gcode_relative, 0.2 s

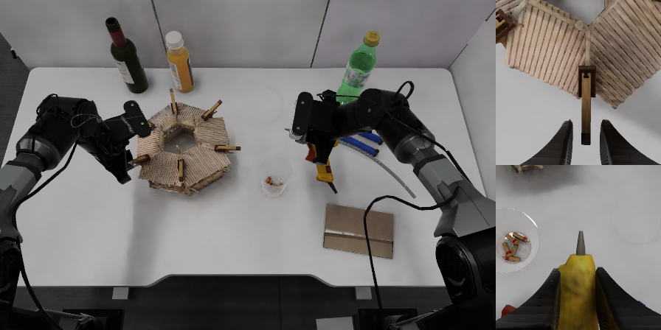R 381 -122 180, 28 44 -86, 96 -17 22, 23. L 328 249 148, 12 -7 -99, -87 -49 -7, 20. Camera -5 -8 859, 42 0 -91, 1 -100 0

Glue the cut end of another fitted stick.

T1 G91 G1 X-4.6 Y-6.5 Z-3.8 A-2.6 B2.2 C1.5 S0.0
T2 G91 G1 X-0.4 Y-0.3 Z3.0 A0.0 B0.2 C0.2 S20.8
